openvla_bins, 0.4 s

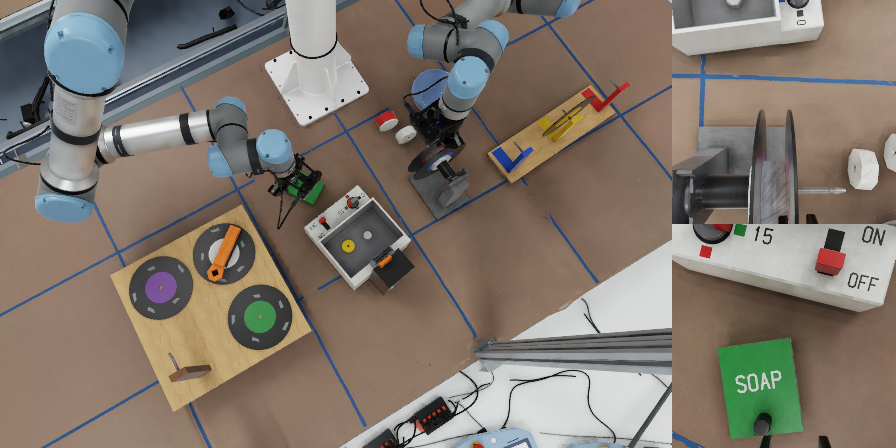R -136 -117 1419, -1 22 98, -59 79 -18, 36. L 276 -226 1314, 1 27 96, -52 -82 24, 16. Camera 1445, 0 -26 -97

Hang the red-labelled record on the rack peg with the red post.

80 178 91 154 143 222 105 128 128 128 128 129 128 0
